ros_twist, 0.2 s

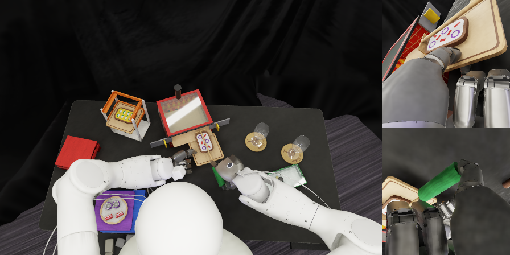R 409 -114 95, 14 3 -99, -92 -37 -14, 80, tips -59 -53 202, -59 -148 199, -28 -76 99, -8 -78 93, 10 -84 81. L 518 -8 58, 48 -87 -7, -5 5 -100, 4, tips -38 93 193, -37 104 193, -19 77 101, 2 79 94, 20 86 84. Camera 63 -15 1165, 46 2 -89, 4 -100 -1

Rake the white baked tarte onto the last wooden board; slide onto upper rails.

right_twist: {linear: {x: -0.069, y: -0.028, z: 0.001}, angular: {x: 0.00, y: 0.00, z: 0.00}}
right_gripper: {position: 0.036}
right_thumb: {thumb_x: 0.000, thumb_y: 0.000, thumb_z: 0.000}
right_index: {index_x: 0.000, index_y: 0.000, index_z: 0.000}
right_middle: {middle_x: 0.000, middle_y: 0.000, middle_z: 0.000}
right_ring: {ring_x: 0.000, ring_y: 0.000, ring_z: 0.000}
right_little: {little_x: 0.000, little_y: 0.000, little_z: 0.000}
left_twist: {linear: {x: 0.000, y: 0.000, z: 0.000}, angular: {x: 0.00, y: 0.00, z: 0.00}}
left_gripper: {position: 0.000}
left_thumb: {thumb_x: 0.000, thumb_y: 0.000, thumb_z: 0.000}
left_index: {index_x: 0.000, index_y: 0.000, index_z: 0.000}
left_middle: {middle_x: 0.000, middle_y: 0.000, middle_z: 0.000}
left_ring: {ring_x: 0.000, ring_y: 0.000, ring_z: 0.000}
left_little: {little_x: 0.000, little_y: 0.000, little_z: 0.000}
